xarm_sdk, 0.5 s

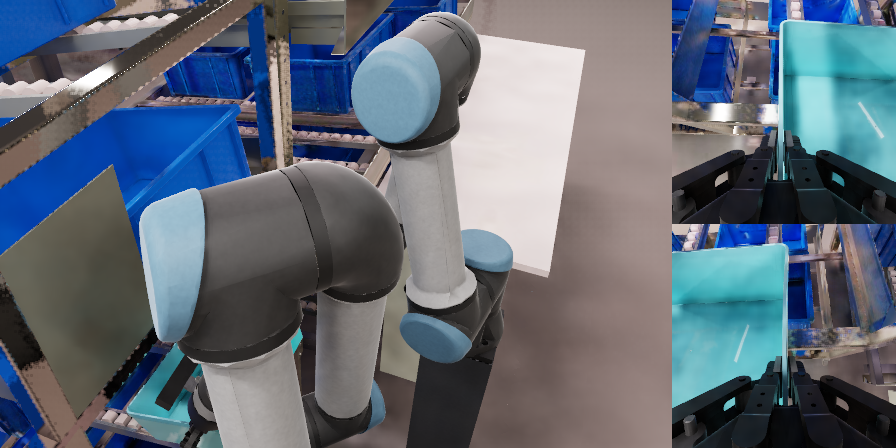R 382 -148 89, 42 6 -91, -1 -100 -7, 5. L 381 150 89, 42 -6 -90, 2 -100 7, 5. Camera -41 565 1011, 28 -71 -65, -93 -37 0
right.set_servo_cartesian([381.9, -147.8, 88.8, -175.5, -24.5, -2.7])
right.set_gripper_position(51)
left.set_servo_cartesian([381.2, 150.0, 89.1, 175.6, -24.9, 2.8])
left.set_gripper_position(54)

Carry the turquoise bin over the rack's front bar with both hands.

right.set_servo_cartesian([497.0, -146.0, 28.8, -175.0, -32.3, -2.9])
right.set_gripper_position(0)
left.set_servo_cartesian([498.3, 152.7, 29.7, 175.4, -32.6, 2.8])
left.set_gripper_position(3)
